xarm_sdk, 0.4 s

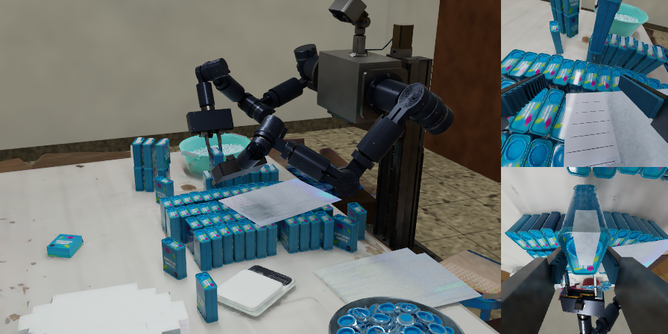R 497 -117 211, -1 50 -87, -100 -1 0, 34. L 511 61 181, 8 -79 -60, -98 -17 10, 91. Camera 1040 1739 864, -32 -88 -34, -94 34 0
right.set_servo_cartesian([497.0, -117.1, 211.0, -180.0, 29.8, -89.1])
right.set_gripper_position(319)
left.set_servo_cartesian([510.6, 61.2, 181.1, 171.0, -52.2, -72.8])
left.set_gripper_position(845)

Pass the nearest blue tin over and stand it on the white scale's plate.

right.set_servo_cartesian([497.3, -117.3, 208.0, -180.2, 29.7, -89.7])
right.set_gripper_position(170)
left.set_servo_cartesian([498.4, -33.7, 179.9, 178.5, -60.8, -87.5])
